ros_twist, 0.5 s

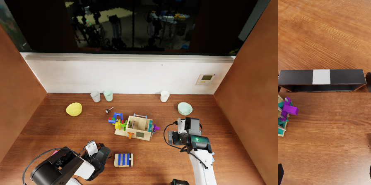R 248 -275 201, 49 1 -87, 2 -100 0, 93. L 248 245 19, 73 46 -51, 54 -84 1, 93. Camera -57 -32 886, 69 -3 -73, -1 -100 3

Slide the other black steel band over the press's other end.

right_twist: {linear: {x: 0.000, y: 0.000, z: 0.000}, angular: {x: 0.00, y: 0.00, z: 0.00}}
right_gripper: {position: 0.094}
left_twist: {linear: {x: 0.003, y: 0.000, z: -0.001}, angular: {x: 0.00, y: 0.00, z: 0.00}}
left_gripper: {position: 0.090}
